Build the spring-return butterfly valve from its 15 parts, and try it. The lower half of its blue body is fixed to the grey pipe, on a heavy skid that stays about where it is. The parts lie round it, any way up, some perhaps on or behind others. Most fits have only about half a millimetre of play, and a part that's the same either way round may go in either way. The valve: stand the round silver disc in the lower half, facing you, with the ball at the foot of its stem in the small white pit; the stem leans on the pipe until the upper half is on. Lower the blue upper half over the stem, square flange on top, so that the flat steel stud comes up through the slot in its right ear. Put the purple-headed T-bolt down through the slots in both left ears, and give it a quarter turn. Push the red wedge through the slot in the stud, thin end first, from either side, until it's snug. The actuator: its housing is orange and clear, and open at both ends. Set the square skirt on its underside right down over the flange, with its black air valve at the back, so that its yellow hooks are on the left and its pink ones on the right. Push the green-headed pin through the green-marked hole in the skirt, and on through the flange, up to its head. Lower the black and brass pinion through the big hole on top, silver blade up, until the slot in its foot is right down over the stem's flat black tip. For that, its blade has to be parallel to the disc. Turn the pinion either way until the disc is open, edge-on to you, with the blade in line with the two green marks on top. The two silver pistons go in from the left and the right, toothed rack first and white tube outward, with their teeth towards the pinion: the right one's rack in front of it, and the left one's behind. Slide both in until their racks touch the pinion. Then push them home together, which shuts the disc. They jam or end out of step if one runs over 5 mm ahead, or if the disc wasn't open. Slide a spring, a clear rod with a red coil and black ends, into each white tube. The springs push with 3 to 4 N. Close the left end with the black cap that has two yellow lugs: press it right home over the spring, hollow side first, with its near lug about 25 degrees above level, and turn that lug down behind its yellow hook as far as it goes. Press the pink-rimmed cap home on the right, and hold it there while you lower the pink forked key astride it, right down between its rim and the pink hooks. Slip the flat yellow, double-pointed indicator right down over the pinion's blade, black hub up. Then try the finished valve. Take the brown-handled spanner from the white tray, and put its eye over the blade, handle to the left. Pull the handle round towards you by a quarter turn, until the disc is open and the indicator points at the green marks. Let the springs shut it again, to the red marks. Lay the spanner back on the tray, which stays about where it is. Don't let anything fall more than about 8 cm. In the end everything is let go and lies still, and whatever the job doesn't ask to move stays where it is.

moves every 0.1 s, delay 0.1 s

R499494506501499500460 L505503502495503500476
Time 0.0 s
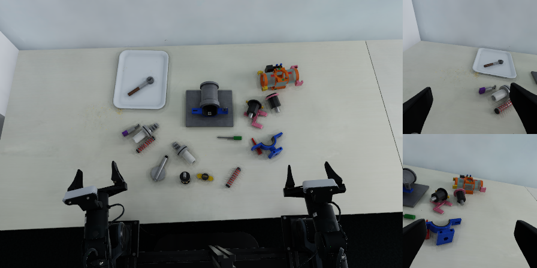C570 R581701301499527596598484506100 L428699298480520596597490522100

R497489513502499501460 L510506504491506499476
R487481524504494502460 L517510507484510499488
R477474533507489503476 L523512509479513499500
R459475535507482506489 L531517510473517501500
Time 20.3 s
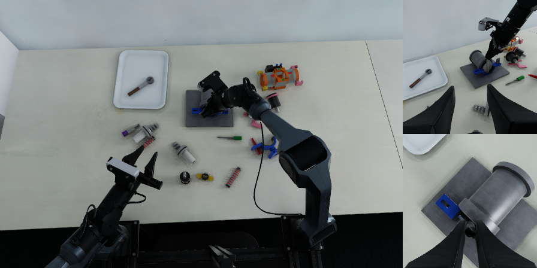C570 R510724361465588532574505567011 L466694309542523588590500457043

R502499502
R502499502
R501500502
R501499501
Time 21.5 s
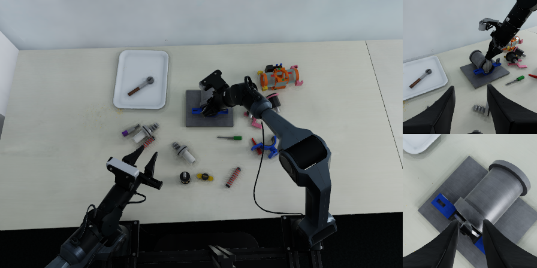C570 R512725363466588532574505567027 L466694309542523588590500457043

R505475488
R511461481
R509467482
R504481486
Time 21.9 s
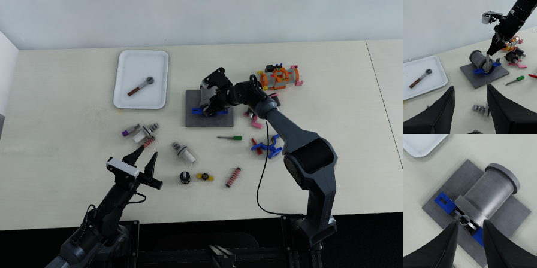C570 R514718361465588533575505566027 L466694309542523588590500457043

R500495489
R499500490497500499500
R499499491
R498498493
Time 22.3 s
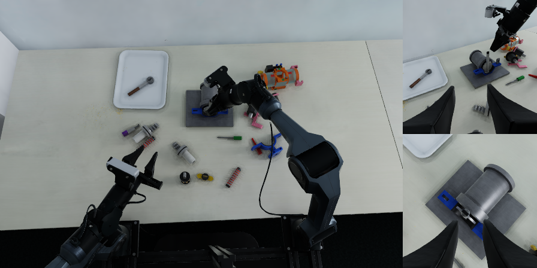C570 R515715360465588533574505567027 L466694309542523588590500457043

R497498495
R497499496
R498500498
hold
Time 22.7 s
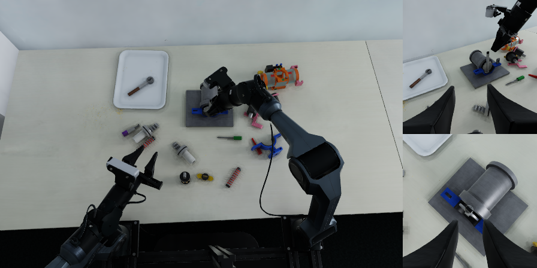C570 R515715359465588532574505567027 L466694309542523588590500457043

hold
hold
R510498496500500500540
R520497492499500500540
R536496484499502499530
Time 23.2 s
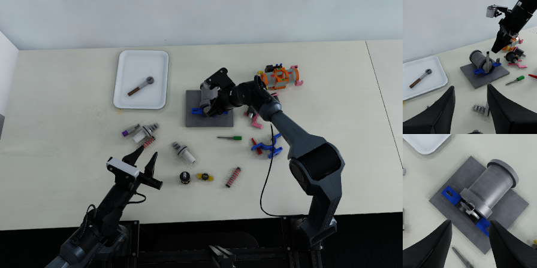C570 R516715357466589531574505567051 L466694309542523588590500457043

R548495480499503499511
R559498471498504500500
R565501466498505501500
R567507463498506502500
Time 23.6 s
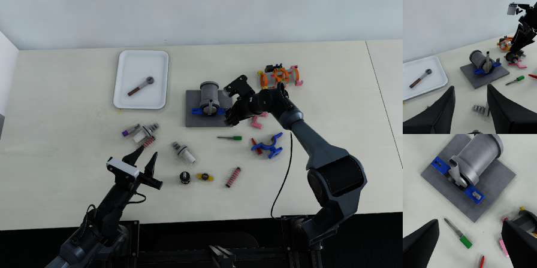C570 R533714348469591529576506564071 L466694309542523588590500457043

R566512462498506502500
R563519460499507502500
R561523459499508502500
R553525458500509503500
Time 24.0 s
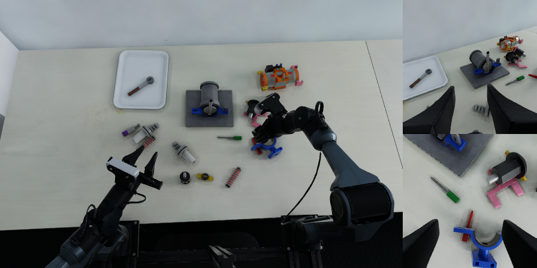C570 R556718334470592526581510558071 L466694309542523588590500457043

R547524459500509503500
R536521463501508503500
R528519468502508503500
R514518484502505502500
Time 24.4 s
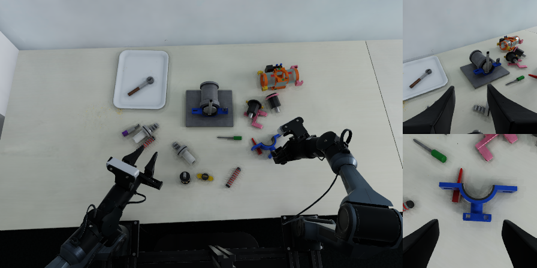C570 R571726319469591527585514550071 L466694309542523588590500457043

R504517498502503501500
R500511506
R501507505
R501505503
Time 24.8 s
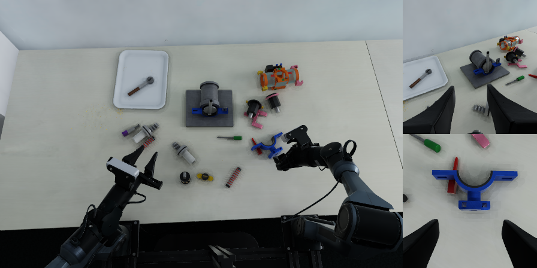C570 R573730317469590530587514548071 L466694309542523588590500457043

R500504501
R500504501
R500504501
R500503500
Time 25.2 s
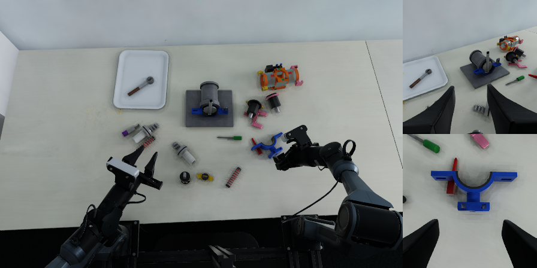C570 R573730317469590530587514548071 L466694309542523588590500457043

hold
hold
hold
hold
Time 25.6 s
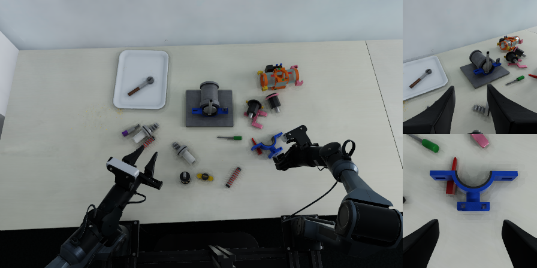C570 R573731317469590530587515547071 L466694309542523588590500457043

R498510505
R496518508
R496520509
R496518508
R496515506
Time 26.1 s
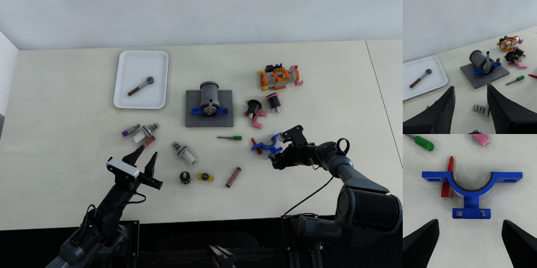C570 R572736319469590530587514547071 L466694309542523588590500457043

R496512505
R496510504
R497508504
R497507503
